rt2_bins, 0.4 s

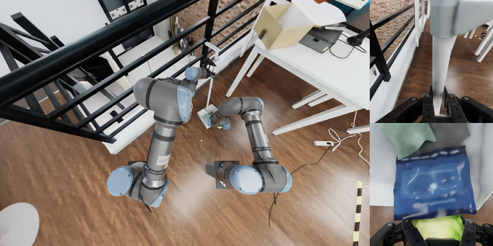R 533 -425 17, -1 0 -100, 54 -84 -1, 71. L 752 -242 614, 52 -64 -56, -70 -70 14, 21. Camera 78 -7 1322, 33 0 -94, -1 -100 0

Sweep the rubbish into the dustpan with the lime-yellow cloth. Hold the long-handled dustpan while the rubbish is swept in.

0 139 135 130 128 128 128 77 128 128 128 128 128 128 254
